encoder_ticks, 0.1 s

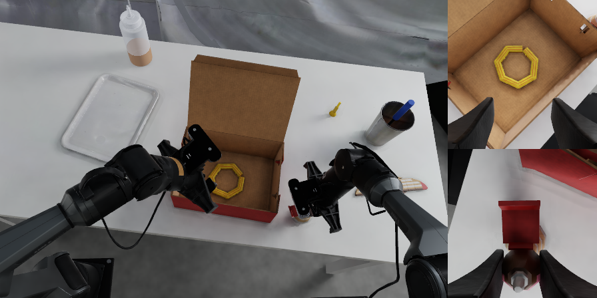R joints 7 97 -52 9 56 -100, 238 -194 69, -11 12 -99, 92 38 -6, 29. L joints -45 77 -61 -5 50 4, 231 60 195, 35 -36 -87, -71 -70 1, 51. Camera -2 14 851, 42 2 -91, 14 -99 5
2127,3153,1461,2155,2683,906,29,1539,2920,1351,1994,2621,2089,51

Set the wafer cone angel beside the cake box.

2131,3154,1465,2148,2686,900,0,1539,2921,1351,1999,2621,2091,52
